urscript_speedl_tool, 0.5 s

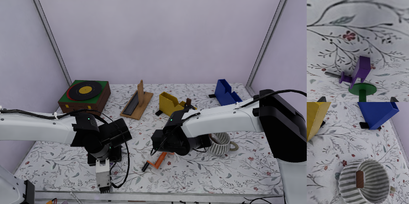R 178 530 417, 56 54 63, 79 -57 -22, 29. L -178 573 353, -4 94 34, -99 1 -14, 62. Camera 654, -1 65 76, 100 2 0

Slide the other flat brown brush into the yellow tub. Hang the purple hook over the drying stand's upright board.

speedl(in_tool([0.001, -0.005, 0.047, 0.05, 0.01, 0.03]), a=5) # right
rq_move(173) # right
speedl(in_tool([-0.003, -0.007, 0.078, 0.04, -0.02, 0.02]), a=5) # left
rq_move(88) # left
